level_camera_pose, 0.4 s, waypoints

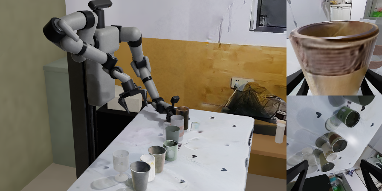R -28 601 1477, 37 90 -24, 92 -38 -3, 89. L 222 791 1766, 48 9 -87, -87 1 -49, 73. Base. Camera 857, 0 34 94, 100 0 0
R493650619537590476592462497089 L555698691548509413413501451073 B500500500

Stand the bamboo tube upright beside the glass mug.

R493650619537590476592462497090 L554700691548507413412499452062
